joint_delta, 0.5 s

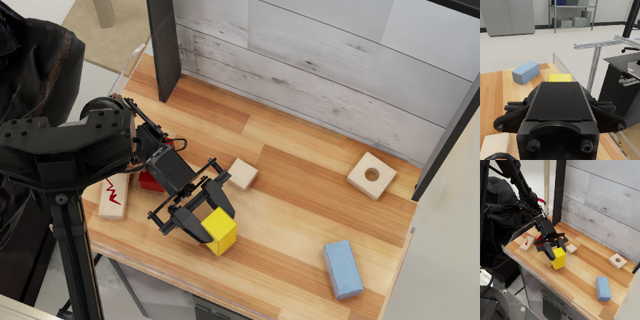R joints 28 43 18 -37 98 158, 235 3 67, -39 -88 -25, -92 40 3, 29. Camera 2 -121 908, 35 14 -93, 37 -93 0

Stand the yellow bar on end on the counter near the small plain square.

R497516488495505519471
